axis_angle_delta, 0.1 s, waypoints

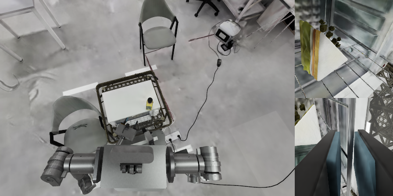R 232 -38 123, 82 45 -37, -35 -12 -93, 9. L 295 62 215, 89 -40 -20, -38 -91 15, 82. Camera 59 -47 1412, 34 -1 -94, 0 -100 2

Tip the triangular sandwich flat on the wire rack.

right position: -0.5 -0.2 0.0; rotation: -0.14 0.90 -0.41 0.3; gripper: 0.0
left position: 0.2 -0.3 0.0; rotation: 0.84 -0.54 -0.04 0.3
